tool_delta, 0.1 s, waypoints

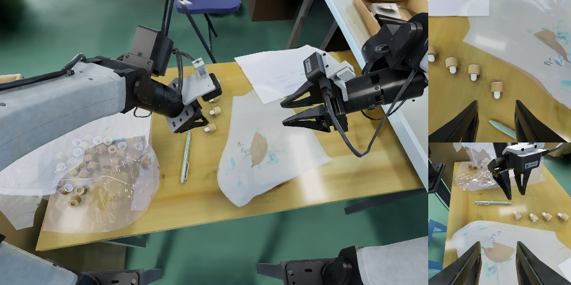R 153 364 250, -84 54 2, 3 0 100, 39. L -21 458 304, 58 78 25, 39 0 -92, 41. Camera 551, 2 89 45, 100 -3 0

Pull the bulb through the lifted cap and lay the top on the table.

R500500500500500500501 L498500493499501499501
